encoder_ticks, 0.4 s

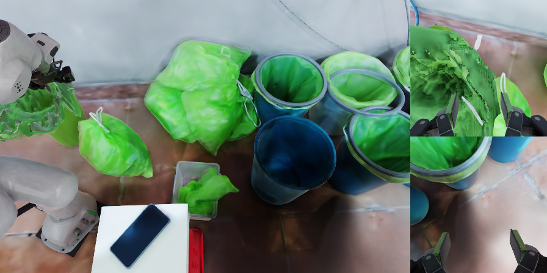R joints -3 -62 -8 -160 -4 125 -5, 346 -532 381, 46 0 -89, -2 -100 0, 88. L joints 11 -61 8 -161 18 118 -33, 300 619 345, 26 24 -93, 69 -73 0, 65. Camera -33 -78 1065, 44 21 -87, 42 -91 0
2009,1339,1962,222,2005,3467,1988,88,2168,1358,2144,211,2258,3396,1673,65

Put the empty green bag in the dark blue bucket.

2009,1339,1962,222,2005,3467,1988,88,2164,1370,2145,218,2259,3395,1672,65
